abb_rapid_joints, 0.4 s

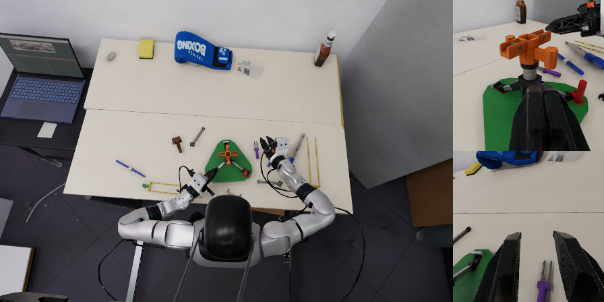R joints -56 -71 73 -6 100 -13 -6, 391 -131 109, 85 44 -28, 35 -88 -33, 27. L joints -12 71 -53 -39 -42 -16 21, 245 56 123, 75 -65 -10, -65 -76 0, 0. Camera -13 14 1079, 33 1 -94, 6 -100 1
T_ROB_R: MoveAbsJ [-56.4,-71.2,73.1,-5.8,99.9,-13.0,-5.9], vmax, fine, tool0;
T_ROB_R: g_MoveTo 27.3;
T_ROB_L: MoveAbsJ [-11.6,70.6,-53.5,-39.2,-41.7,-15.9,20.5], vmax, fine, tool0;
T_ROB_L: g_MoveTo 0.0;

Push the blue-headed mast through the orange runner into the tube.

T_ROB_R: MoveAbsJ [-46.1,-73.4,65.0,-14.5,100.8,-16.7,-27.0], vmax, fine, tool0;
T_ROB_R: g_MoveTo 27.9;
